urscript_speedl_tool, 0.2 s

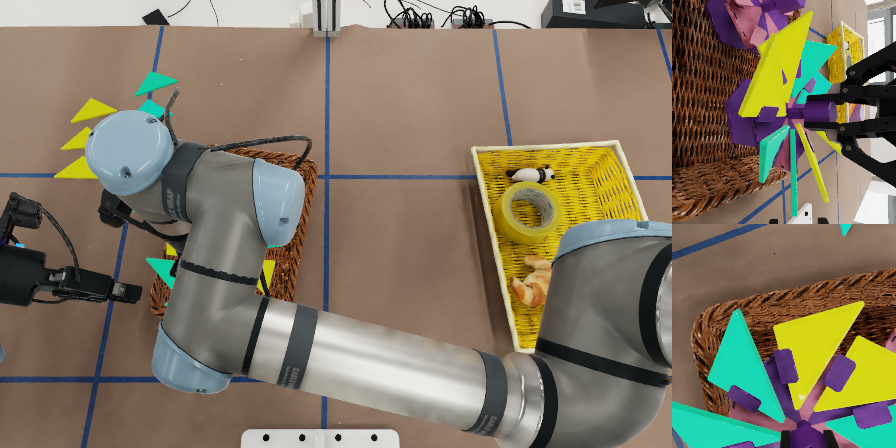R -186 653 198, 1 100 0, 35 0 94, 27. L -292 626 125, 85 52 -7, 51 -86 -5, 30. Camera 812, 1 94 35, 100 -1 0

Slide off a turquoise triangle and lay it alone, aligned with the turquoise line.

speedl(in_tool([-0.001, 0.000, -0.001, 0.00, 0.00, 0.00]), a=5) # right
rq_move(254) # right
speedl(in_tool([0.002, 0.002, 0.027, 0.00, 0.00, 0.00]), a=5) # left
rq_move(168) # left
